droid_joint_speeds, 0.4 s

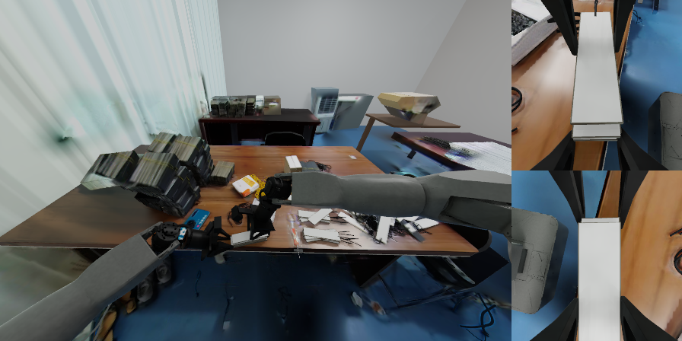R joints -87 -35 99 110 -47 -48 44, 449 73 46, -15 40 -90, 97 22 -6, 34. L joints 1 63 -20 -123 34 25 45, 431 153 15, 19 -82 -54, -98 -22 -1, 35. Torso joints -520. Base. Camera 154 60 534, 82 -1 -58, -1 -100 0

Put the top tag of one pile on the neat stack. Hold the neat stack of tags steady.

[0.03, 0.01, 0.01, -0.02, 0.00, 0.00, -0.03, 0.73, 0.00, 0.00, 0.00, 0.00, 0.00, 0.00, 0.00, 0.70, 0.000, 0.000, 0.000, 0.000]
